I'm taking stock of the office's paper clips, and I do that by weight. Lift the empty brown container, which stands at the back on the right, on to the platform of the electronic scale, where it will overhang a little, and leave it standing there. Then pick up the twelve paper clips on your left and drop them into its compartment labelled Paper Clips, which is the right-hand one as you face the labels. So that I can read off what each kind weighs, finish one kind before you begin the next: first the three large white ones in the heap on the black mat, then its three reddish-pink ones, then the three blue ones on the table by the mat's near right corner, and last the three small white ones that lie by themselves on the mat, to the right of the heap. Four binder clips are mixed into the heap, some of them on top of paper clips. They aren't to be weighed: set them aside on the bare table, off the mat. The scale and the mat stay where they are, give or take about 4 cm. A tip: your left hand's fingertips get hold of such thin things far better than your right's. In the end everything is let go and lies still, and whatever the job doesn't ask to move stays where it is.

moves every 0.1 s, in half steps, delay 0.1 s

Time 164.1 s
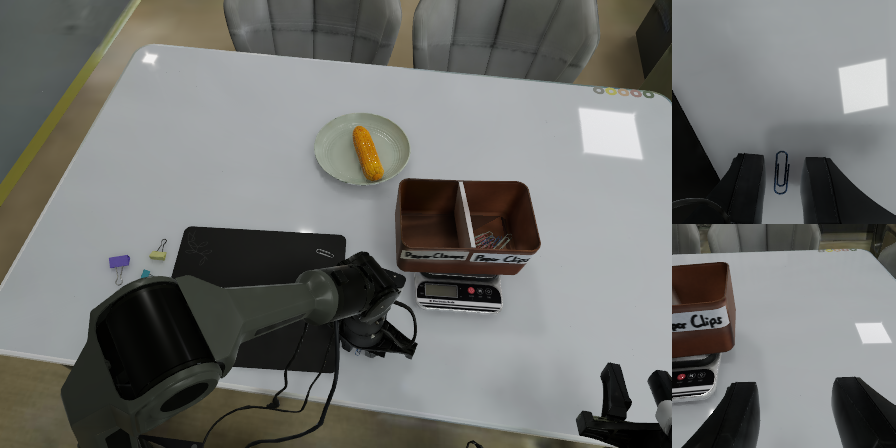C558 R590642281516532593599497484036 L511686301502600499590497456017

L500514500
L500500500
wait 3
L500504500
L500506500
L500504500500500500489
L500504500500500500489
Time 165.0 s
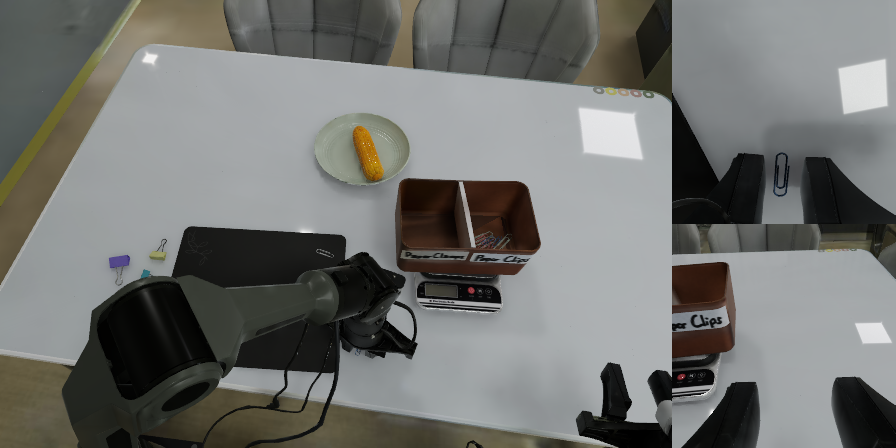C558 R590642281516532593599497484036 L511686301503600499590497457013

L500504500
L498504498
L498504498
L498504498
L498496498500502500507
L498488500
L498470500
L498454498
L500440500
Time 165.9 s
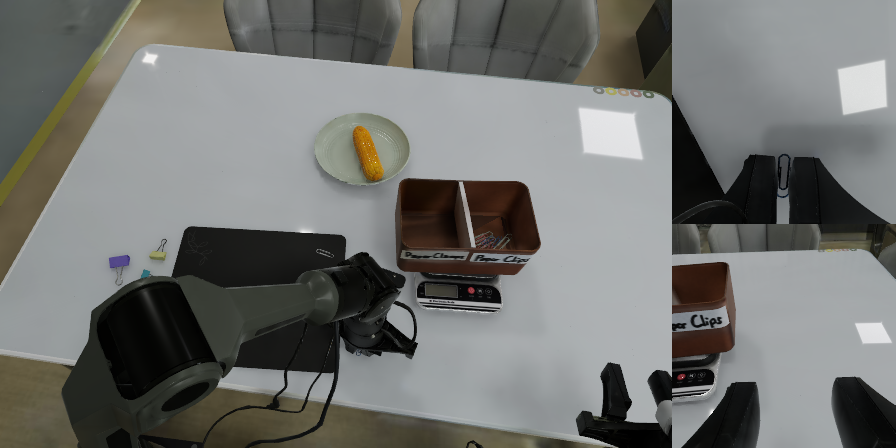C558 R590642281516532593599497484036 L511686301503600499590497457005

L502432502
L502448502
L500464502
L498476502
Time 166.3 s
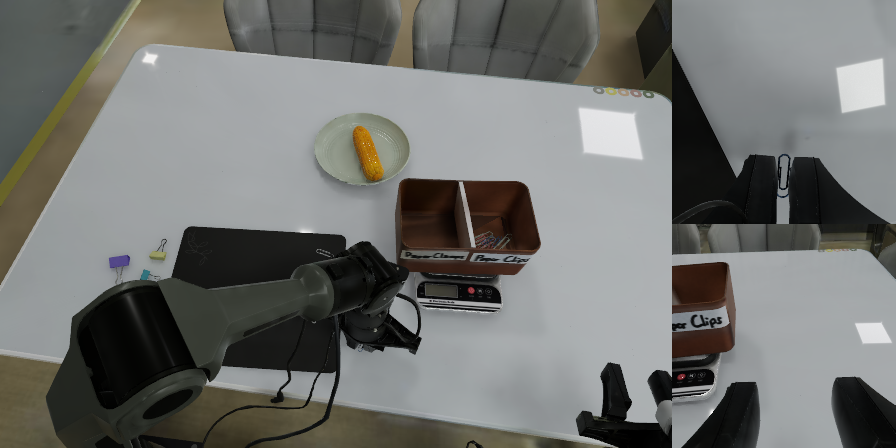C558 R590642281516532593599497484036 L511679301503600499590497456005

L498480502
L501480504
L501480504
L499482504
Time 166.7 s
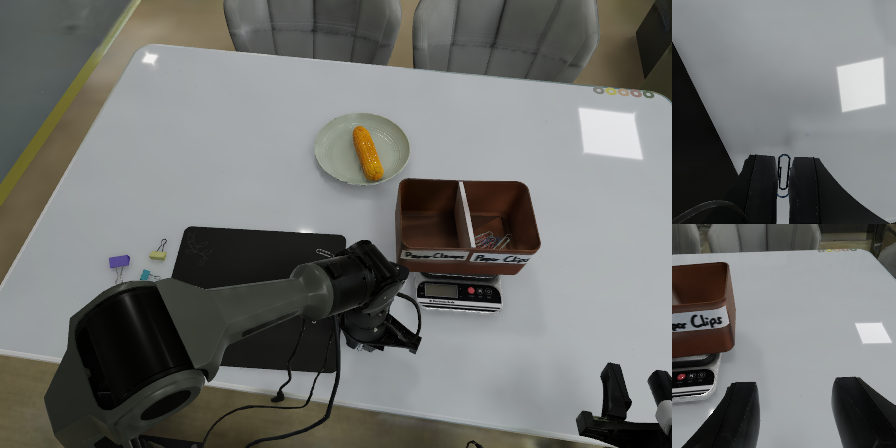C558 R590642281516532593599497484036 L511678301503600499590497456005

L498490502
L498496502
hold
hold
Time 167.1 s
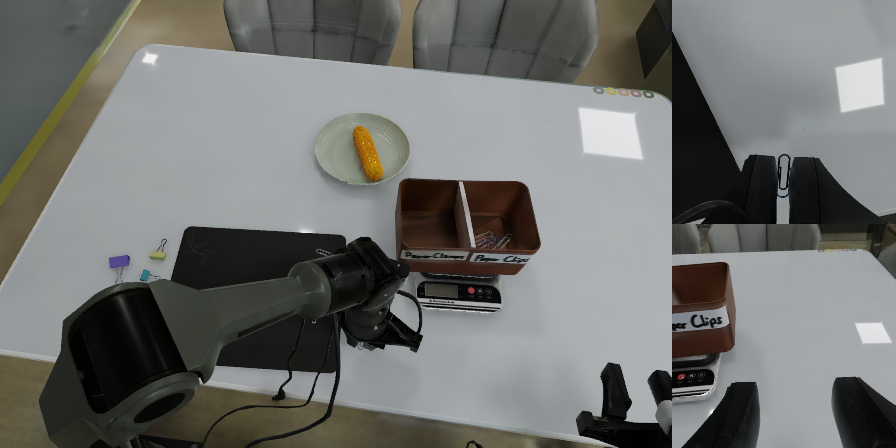C558 R590642281516532593599497484036 L511677301503600499590497456005

L520476511507504495500
L540450518514508489500
L570412529523516482500
L591386533530522475500
L601370535536526472500
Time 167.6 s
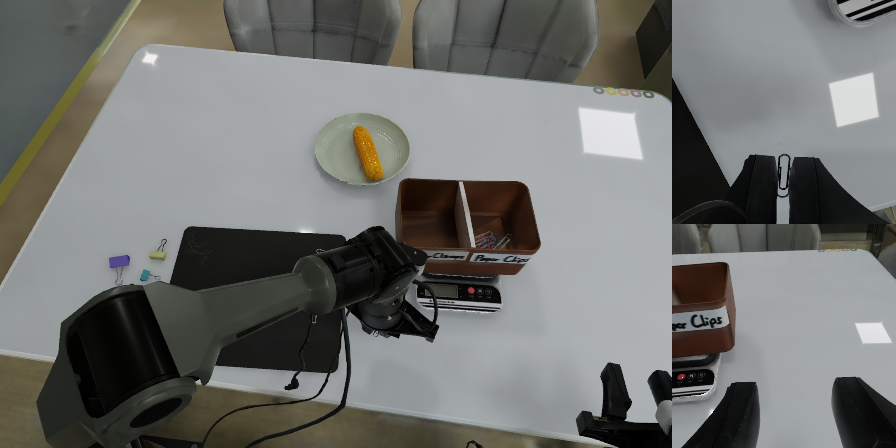C558 R590642281516532593599497484036 L519668305510599507587494452005

L603364535537528469500
L614372539545532466500
L625382544550536461500
L641416555558540458500
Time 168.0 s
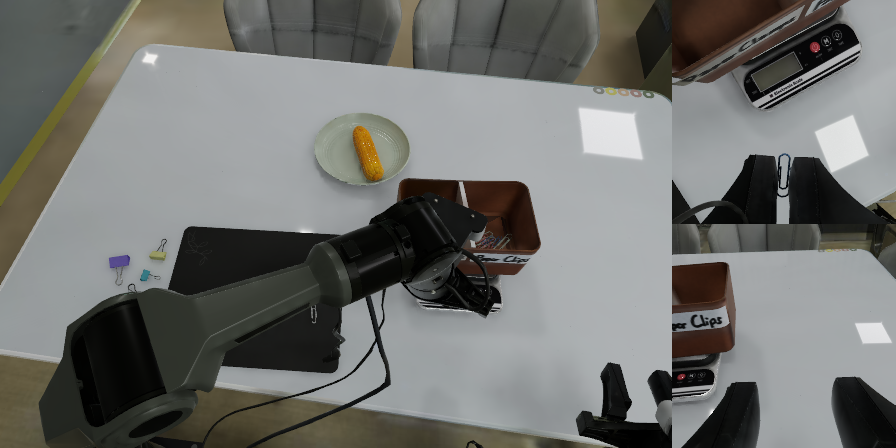C558 R590642281516532593599497484036 L536647311528593523578492438005

L657436566563544451500
L643452599557538454500
L623454625549532457500
L589460629537520467500
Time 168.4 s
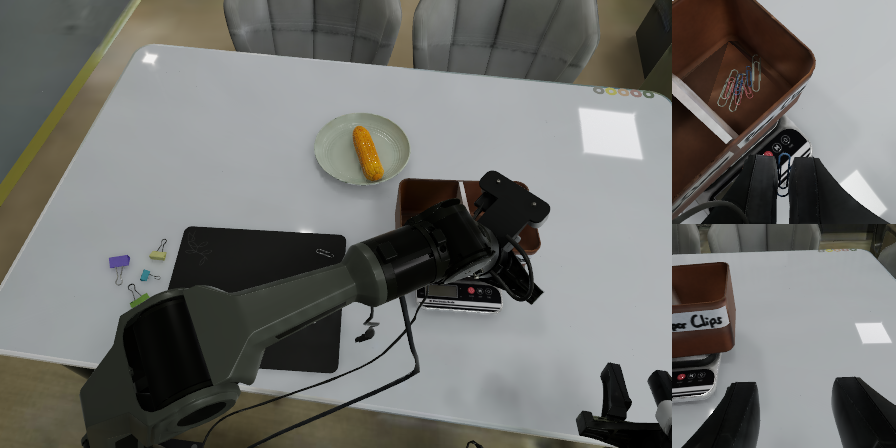C558 R590642281516532593599497484036 L557643322550579536562497422005

L566464625528512471500
L550464589520506476500
L539460562516504477500
L531450537515502479514
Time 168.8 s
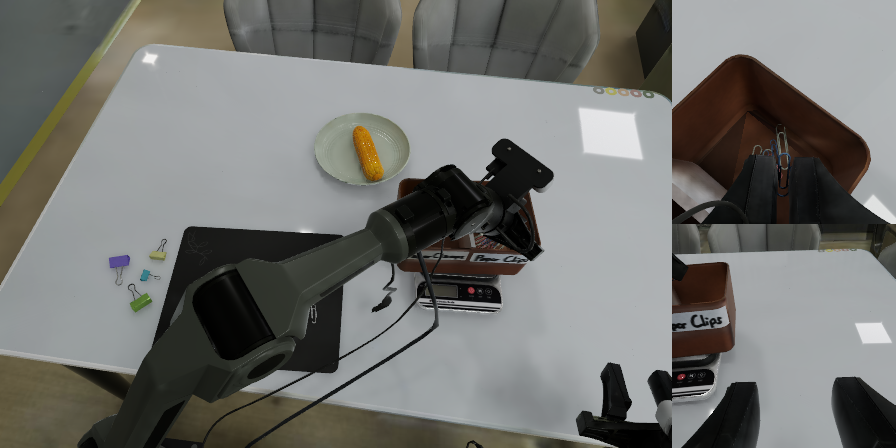C558 R590642281516532593599497484036 L564648339556573539557500418005

L526440520515502479511
L520434513515502479505
L518434509515502479500
L518434509515502479500
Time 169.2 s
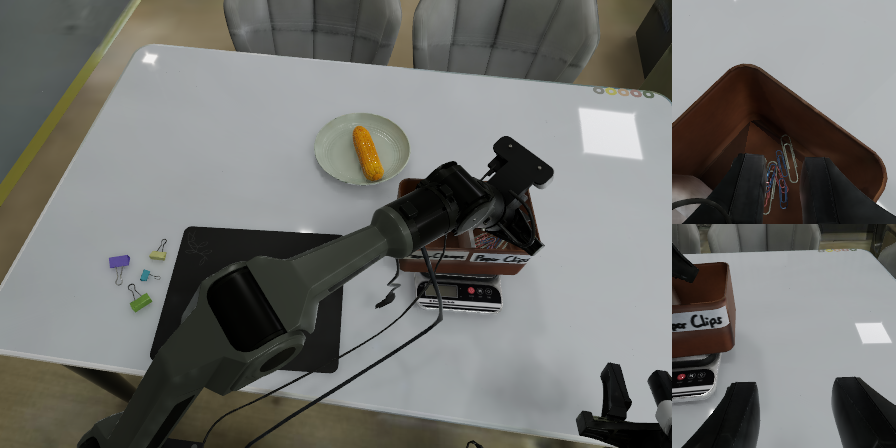C558 R590642281516532593599497484036 L566649341556573539557500418016

L518436509513502480500
L502440500513502482530
L486452490509502484530
L484468491506500489517
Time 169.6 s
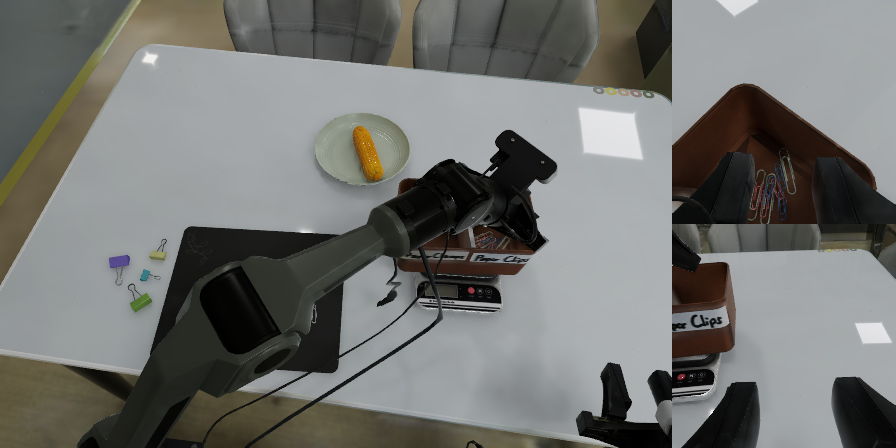C558 R590642281516532593599497484036 L566644341560568541556501417036

L493484497503500493500
L500492502
L503494504
L503494504
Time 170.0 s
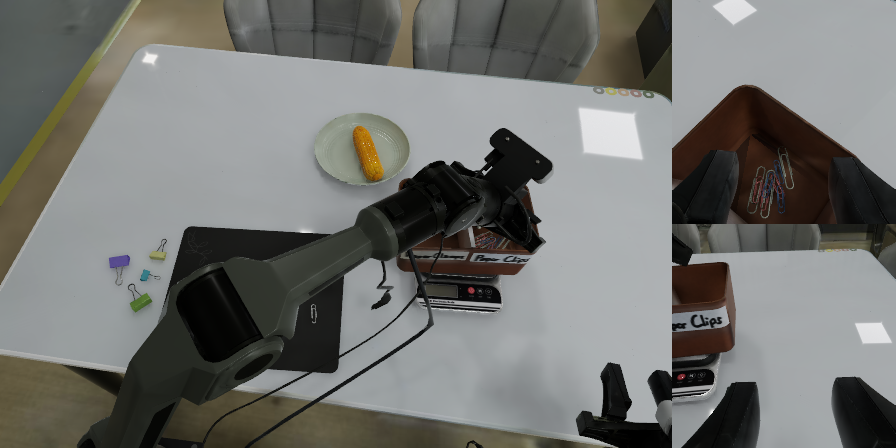C558 R590642281516532593599497484036 L565642340562567542555501417045

L503494506
L503494504
L503494504
hold
hold
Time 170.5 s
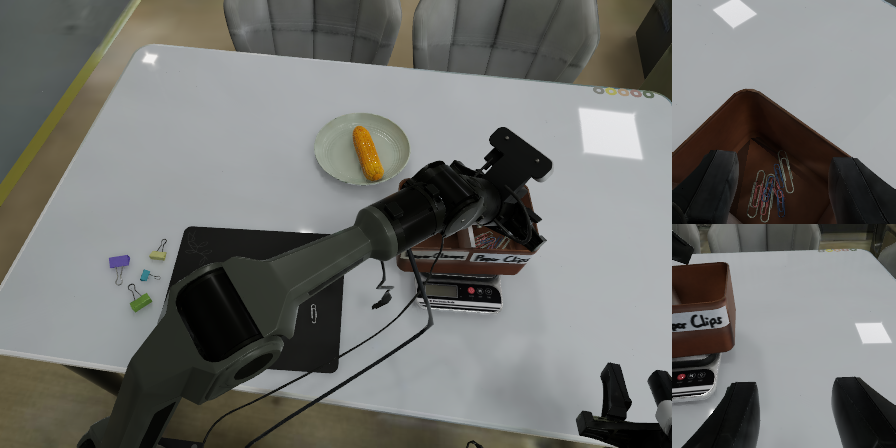C558 R590642281516532593599497484036 L565641340563566542556500417045

hold
L467502497491490506478
L436504493482480511478
L384510487465464520489
